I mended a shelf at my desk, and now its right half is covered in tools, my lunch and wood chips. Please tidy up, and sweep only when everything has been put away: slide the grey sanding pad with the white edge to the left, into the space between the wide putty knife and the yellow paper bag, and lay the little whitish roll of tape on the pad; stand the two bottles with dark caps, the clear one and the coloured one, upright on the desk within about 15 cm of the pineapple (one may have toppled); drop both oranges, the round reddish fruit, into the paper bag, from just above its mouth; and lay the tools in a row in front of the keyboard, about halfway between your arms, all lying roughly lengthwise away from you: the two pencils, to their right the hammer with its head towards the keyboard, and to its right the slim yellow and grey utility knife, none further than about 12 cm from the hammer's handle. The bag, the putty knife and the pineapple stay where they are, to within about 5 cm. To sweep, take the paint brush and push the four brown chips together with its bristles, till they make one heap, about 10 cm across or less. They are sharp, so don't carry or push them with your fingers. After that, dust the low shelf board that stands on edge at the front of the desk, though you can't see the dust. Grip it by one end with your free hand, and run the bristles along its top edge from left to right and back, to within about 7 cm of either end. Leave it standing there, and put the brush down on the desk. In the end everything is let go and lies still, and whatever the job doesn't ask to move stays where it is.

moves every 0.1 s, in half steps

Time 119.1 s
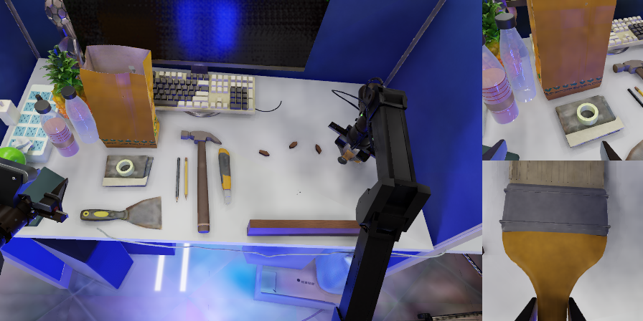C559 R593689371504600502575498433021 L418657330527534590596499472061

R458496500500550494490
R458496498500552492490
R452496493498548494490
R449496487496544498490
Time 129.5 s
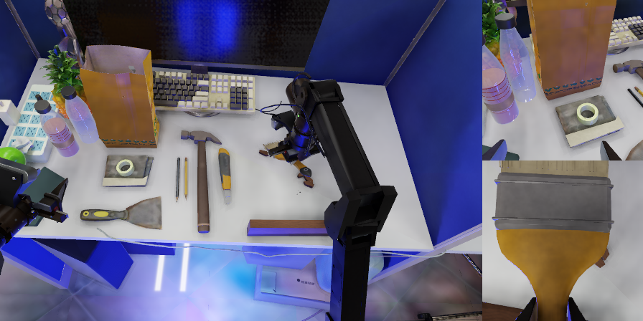C559 R551681361505600497592496538021 L418657330527534590596499472061

R412538559512480503490
R450538537506488500490
R483536517504496498490
R504522506
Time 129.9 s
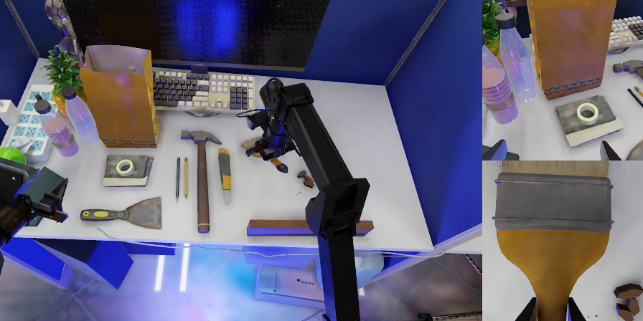C559 R541690367503600500589498545021 L418657330527534590596499472061

R508508504
R510494505504496498490
R514490503502492496490
R524488505502480496490
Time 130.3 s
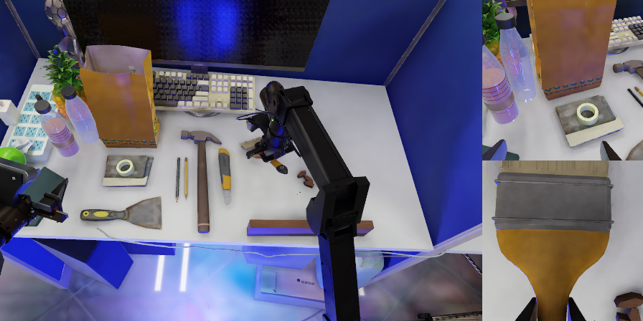C559 R541691367502600501588497548021 L418657330527534590596499472061

R532488506502472496490
R544490508502460496490
R550488509502452496490
R554488509502446494490
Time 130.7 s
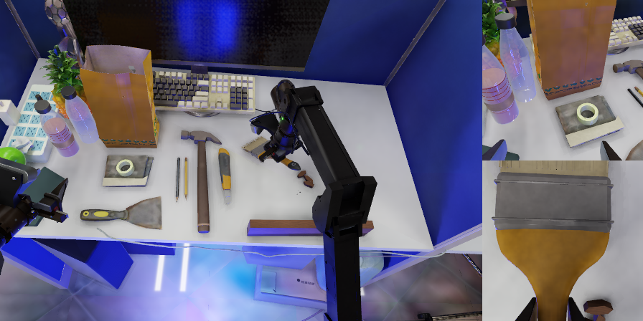C559 R548691369502600502574497567021 L418657330527534590596499472061

R556486507500442492490
R558482501497446490490
R562480494493452486490
R573484476491470481490
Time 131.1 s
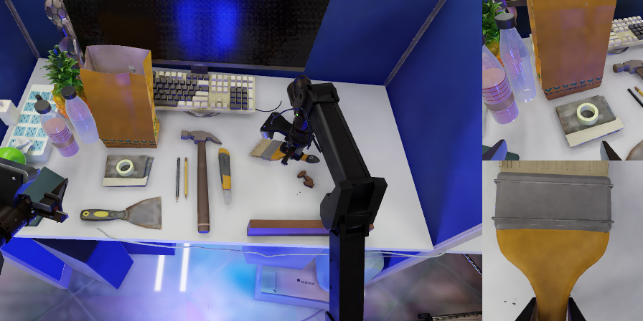C559 R557689371504600503552496586021 L418657330527534590596499472061

R580490461489484481490
R591486449485494475490
R595482449484496471490
R589482449486498471490 L514504499500504500500
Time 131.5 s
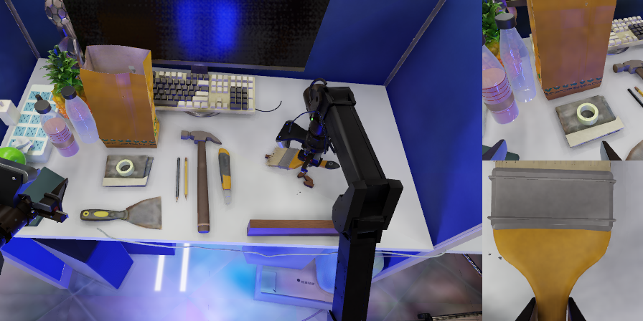C559 R568688365512599497548497588021 L418657330527534590596499472061

R587482447486498471490 L530508498500510498500
R569482458489498477490 L568516494502522498500
R548482473495498486490 L601520492506532498500
R521470485496498492490 L625524489508540496500
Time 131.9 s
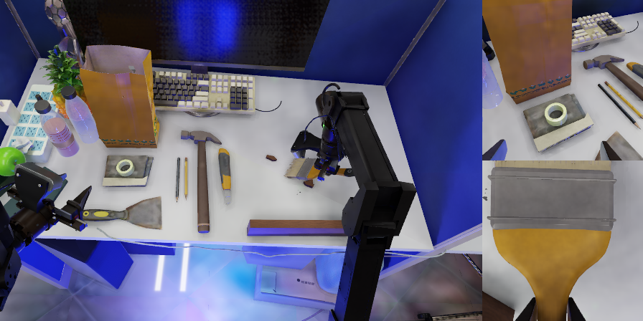C559 R580686358523597491547497588020 L433661328542533585590499456061

R506458492498496494490 L631524487508540496500
R488432469500488498490 L635524488508540496500
R475420442498480500490 L635522490508538496500
R459404414502468504490 L633522492508536494495
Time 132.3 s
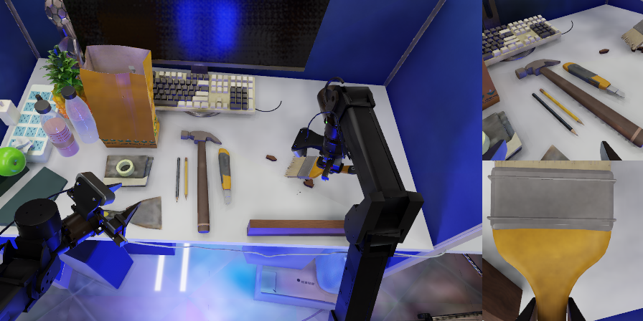C559 R577675353523597494541496591020 L459667325565530570574499433061

R454406401506462506490 L633522492508536492495
R452412395508456508490 L633522490508534492500
R452414397510456509490 L633520490508532492500
R454458397504452506490 L627512493508526492500
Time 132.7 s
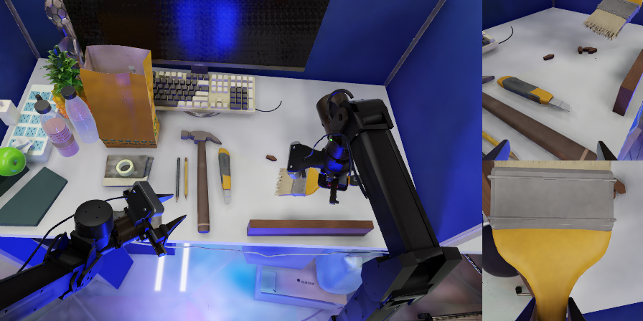C559 R566659334517598506516491598020 L485674322580526553556498417057

R456500399496452506490 L616508495508524492500
R470526430492464502490 L584504497508516492500
R482526461494476502490 L554502499506510494500
R495514486498488500490 L524496501504502496500
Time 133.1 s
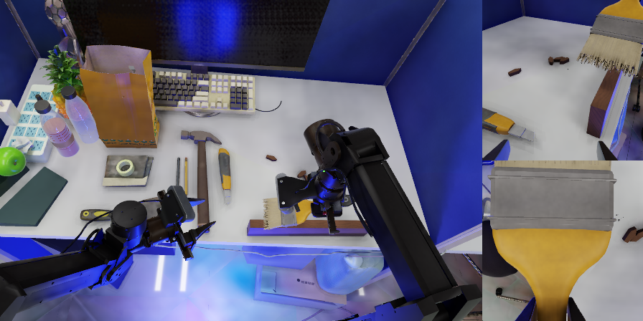C559 R560663322512599505495496600020 L499676321587522545546499411057

R502502494498494498490 L510492503
R504496496 L502494504
R506496496 L500496504
R506496496 L500496502
R506496496 L500496502
R504496496 L500496502
R504496496 L500496502
R506496496 L500496502
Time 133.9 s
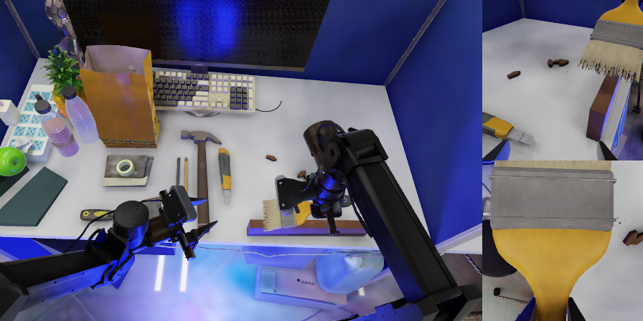C559 R560663322512599505494496600020 L500676321587522545546499411057

R506496496
R504496496
R504496496
R506496496
R506496496
R504496496
R504498496
R506498496
R506496496
R504498496
R504498496
R506496496
R506496496
R504498496
R504498496
R506496496
R503498512500506498490
R501500526500512498490
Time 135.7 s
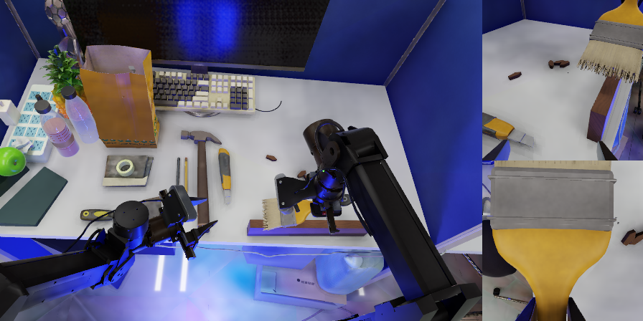C559 R560663322512599505494496600020 L500676321586521546547500412057

R494514564502528500490
R493524592502542502490
R490542614502554504490
R487552617502558506490
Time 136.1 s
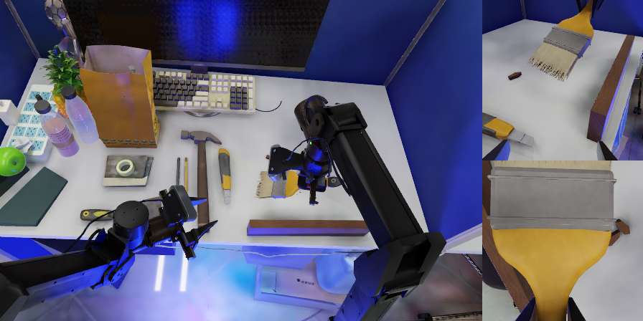C559 R557669341511599502520495598020 L500676321586521546547500412057

R485558619504560506490
R485560617504562506490
R488566603502558504490
R491572588500554504490
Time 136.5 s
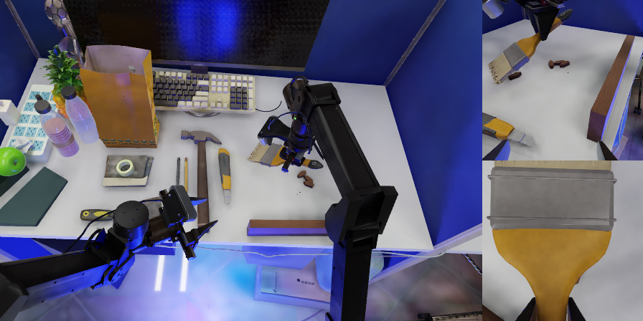C559 R554683364508600501553495585020 L500676321586521546547500412057

R497560550498536502490
R501546522500522502490
R502522506500510500490
R502512506
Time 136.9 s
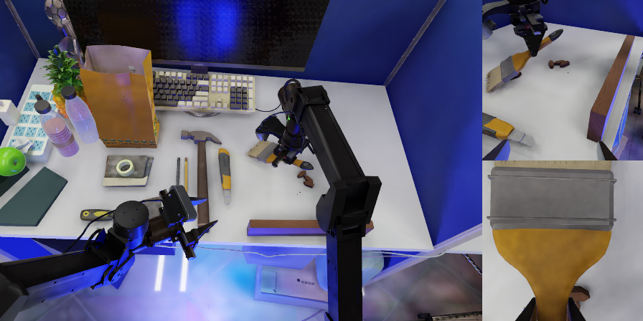C559 R553691368507600499563496577020 L500676321586521546547500412057

R510504495
R519500489498500496490
R538490472493500490490
R554484459489500483490
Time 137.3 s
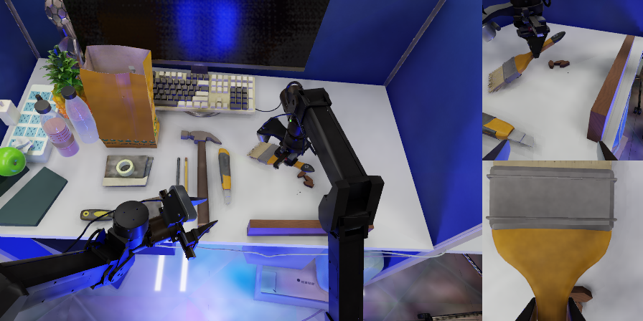C559 R554692367507600499564497577020 L500676321586521546547500412057

R571482448485500479490
R575482446487500479490
R573484446487500481490
R571482446489498481490
